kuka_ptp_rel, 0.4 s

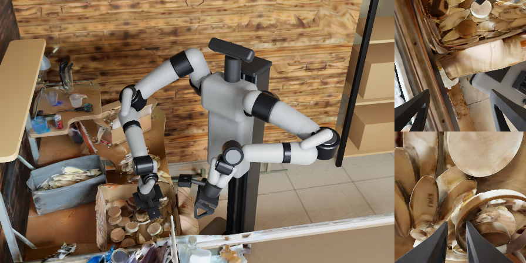R joints -59 26 -76 -90 57 77 -17, 389 -84 49, -25 0 -97, 83 -52 -21, 19. L joints -30 79 -27 -147 58 65 -18, 401 149 202, 20 -35 -92, -85 -52 1, 64. Torso joints 583. Base. Camera 1257 848 1267, -64 -53 -56, -64 77 0

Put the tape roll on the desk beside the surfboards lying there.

R: PTP_REL {A1 -0.02, A2 -0.03, A3 0.02, A4 0.04, A5 0.01, A6 -0.26, A7 0.11}
R: GRIP(0.9)
L: GRIP(64.7)
